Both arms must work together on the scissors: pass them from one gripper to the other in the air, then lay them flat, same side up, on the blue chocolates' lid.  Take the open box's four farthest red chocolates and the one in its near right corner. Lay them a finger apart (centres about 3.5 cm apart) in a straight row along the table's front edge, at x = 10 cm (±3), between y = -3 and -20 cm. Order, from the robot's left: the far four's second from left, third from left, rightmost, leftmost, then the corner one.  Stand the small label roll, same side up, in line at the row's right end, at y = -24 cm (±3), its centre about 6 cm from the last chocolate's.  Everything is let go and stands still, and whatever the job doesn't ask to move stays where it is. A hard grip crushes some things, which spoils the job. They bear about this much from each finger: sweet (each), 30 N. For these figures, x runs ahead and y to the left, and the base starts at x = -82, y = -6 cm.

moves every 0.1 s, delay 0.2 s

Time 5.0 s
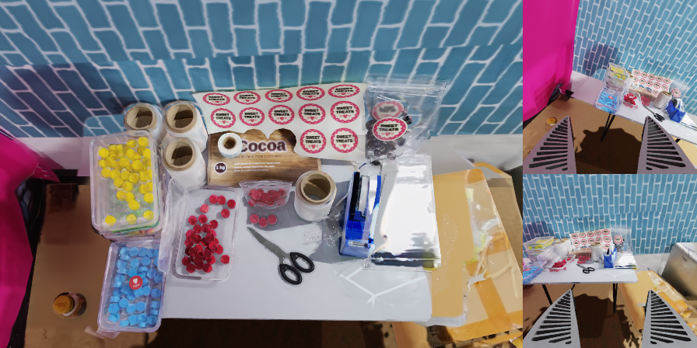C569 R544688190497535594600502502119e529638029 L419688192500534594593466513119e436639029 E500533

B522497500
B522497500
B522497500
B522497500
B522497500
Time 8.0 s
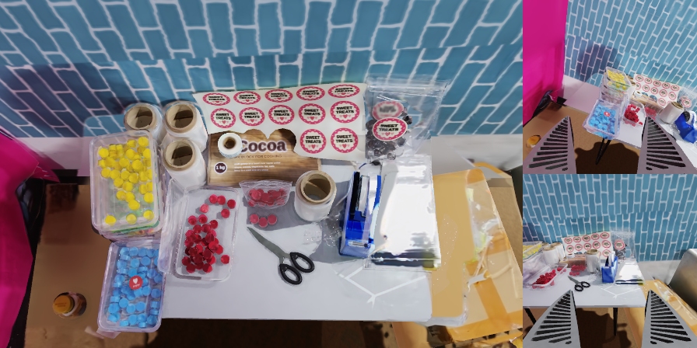C569 R545688227497535594600502502119e529638066 L419688228500534594593466513119e436639065 E500533

B522497500
B522497500
B522497500
B522497500
B522497501
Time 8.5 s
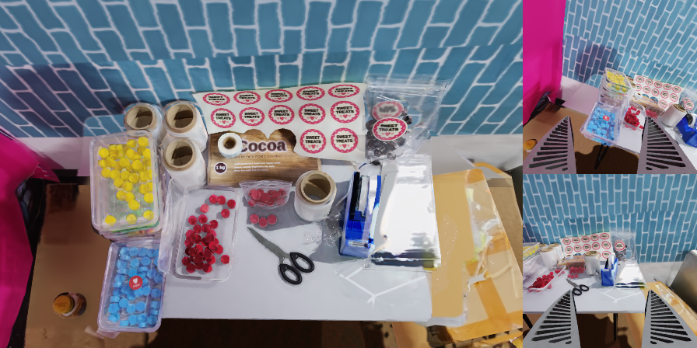C569 R545688233497535594600502502119e529638072 L420688234500534594593466513119e437639071 E500533

B522497500
B522497500
B522497500
B522497500
B522497500
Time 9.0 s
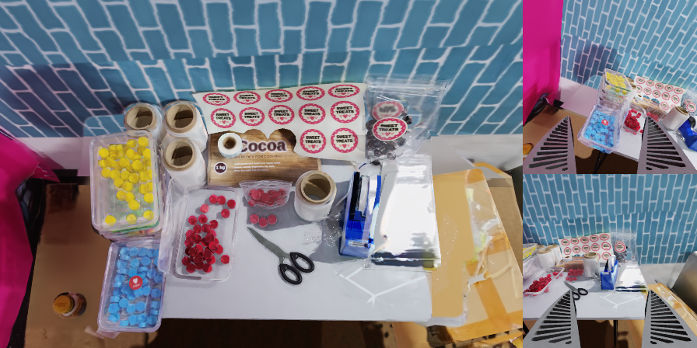C569 R545688239497535594600502502119e529638078 L420688240500534594593466513119e437639078 E500533

B522497500
B522497501
B522497500
B522497500
B522497500
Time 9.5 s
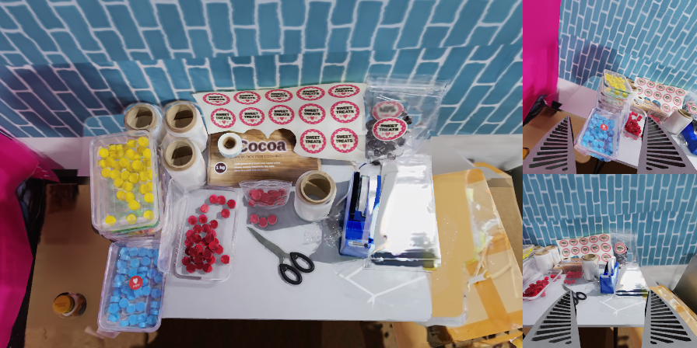C569 R545688245497535594600502502119e530638084 L420688246500534594593466513119e437639084 E500533

B522497500
B521497500
B522497500
B521497500
B522497501
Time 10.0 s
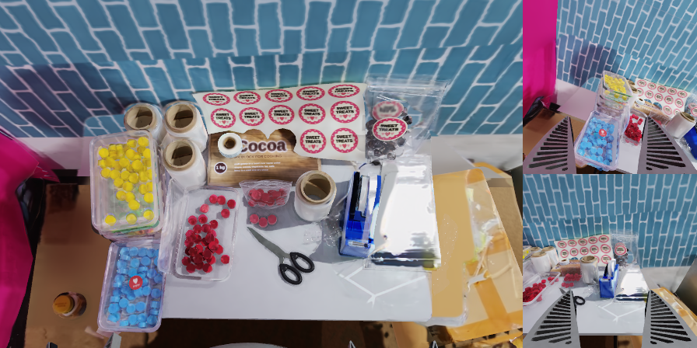C569 R545688251497535594600502502119e530638090 L420688252500534594593466513119e437639090 E500533

B522497500
B522497500
B517498500
B512498500
B507498500
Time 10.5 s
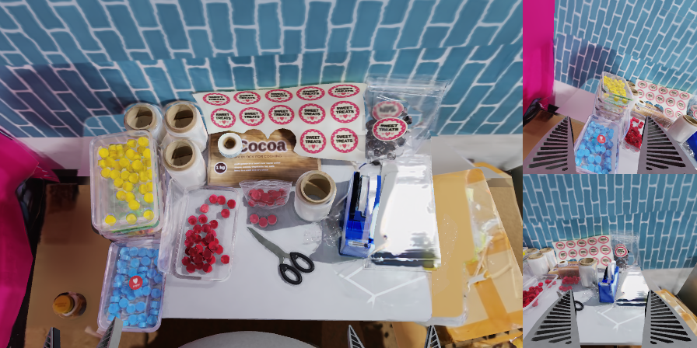C569 R545688257497535594600502502119e530638095 L420688258500534594593466513119e437639095 E500533

hold
hold
hold
hold
R492510508497494499477
R484520516494489498477
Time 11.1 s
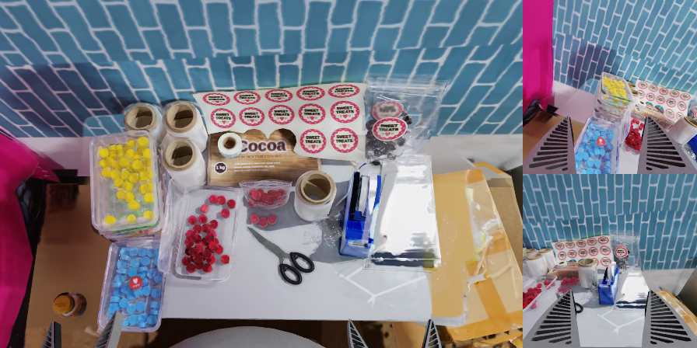C569 R545688258497535594600502502119e532641099 L420688259500534594593466513119e437639097 E500533

R484516517495490498492
R484515518495489498500
R482520520494487498500
R485517518495489498500
R485516519496489497500
